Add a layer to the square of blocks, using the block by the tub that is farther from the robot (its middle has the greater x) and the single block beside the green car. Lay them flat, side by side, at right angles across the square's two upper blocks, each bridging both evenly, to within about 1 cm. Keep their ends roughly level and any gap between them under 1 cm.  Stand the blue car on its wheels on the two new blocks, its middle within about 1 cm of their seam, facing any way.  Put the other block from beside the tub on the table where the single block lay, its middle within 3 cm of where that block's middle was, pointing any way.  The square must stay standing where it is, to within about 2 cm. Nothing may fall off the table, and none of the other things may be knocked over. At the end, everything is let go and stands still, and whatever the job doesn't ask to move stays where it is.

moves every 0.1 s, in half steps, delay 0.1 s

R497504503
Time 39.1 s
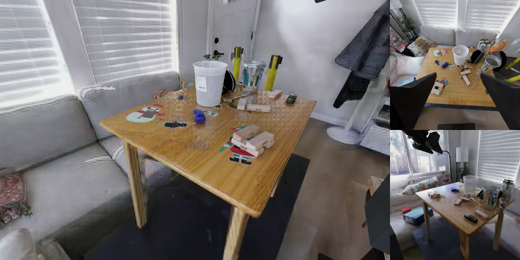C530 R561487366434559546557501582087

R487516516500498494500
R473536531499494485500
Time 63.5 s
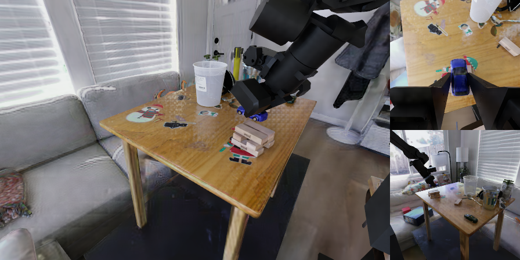C530 R533543343468585541579501561030

R524504485
R511502494
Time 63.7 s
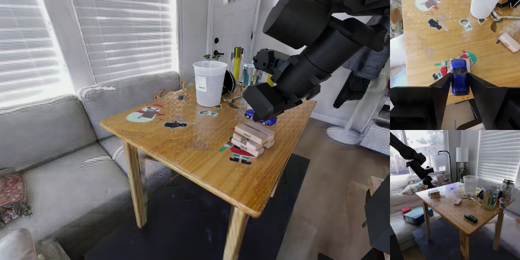C530 R536544340467585540578501563030

hold
hold
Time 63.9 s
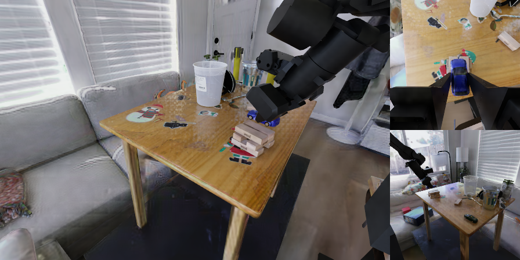C530 R537544340467585540578501563030

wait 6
R496508508
R490518514502498499500
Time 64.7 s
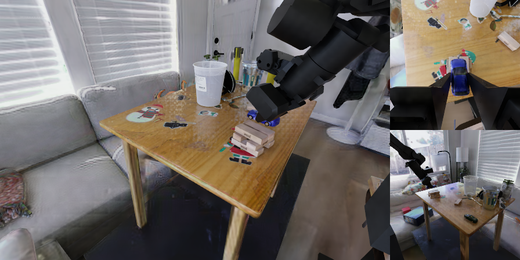C530 R537544340467585540578501563030

R487522518
R490520514
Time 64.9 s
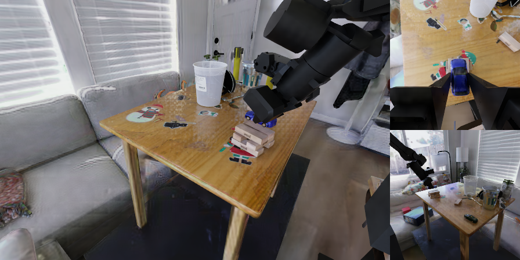C530 R536546342467585541578500563030

R495520508
R497522503
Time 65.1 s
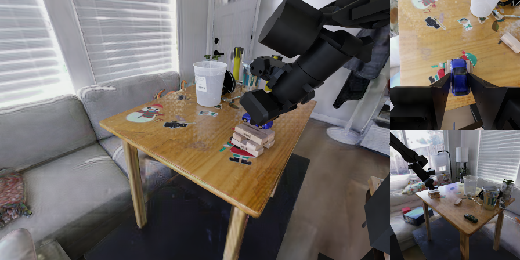C530 R535548343467585541578500563030

R499516503
R501510502
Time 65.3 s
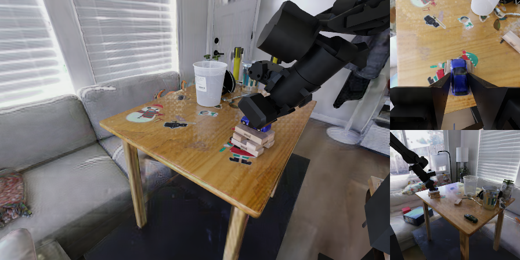C530 R535550343467585541578500563030

R499504498501500502522
R500502500500500500522
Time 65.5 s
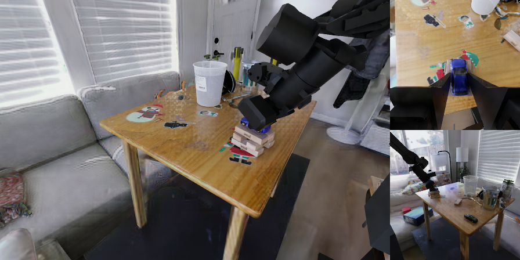C530 R535550343466585541578500563033

R500500500500500500514
hold
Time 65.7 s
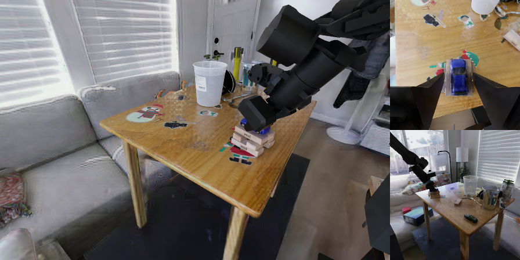C530 R535550343466585541578501563052

hold
hold
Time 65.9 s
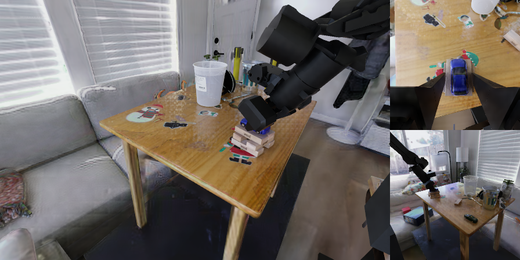C530 R535550343466585541578500563050

hold
R500472500
R502444499
R509428518500486500489
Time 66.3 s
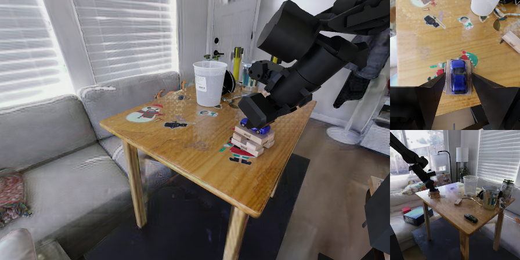C530 R535547343466585541578500563050

R518428536500472500489
R512456527500478500500
